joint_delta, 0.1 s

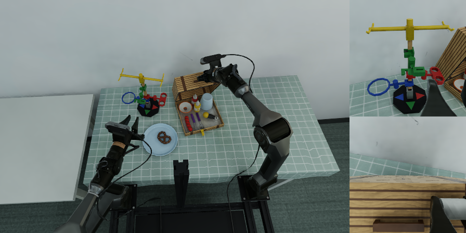R joints 23 104 -95 -11 44 11, 473 -133 254, 69 13 -71, 19 -98 1, 22. L joints -18 42 -18 -4 -10 4, 257 211 259, 94 -31 -14, -32 -95 -5, 29. Camera -155 49 981, 50 -1 -87, -7 -100 -2

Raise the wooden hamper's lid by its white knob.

R490567398512518481478 L500500500500500500501
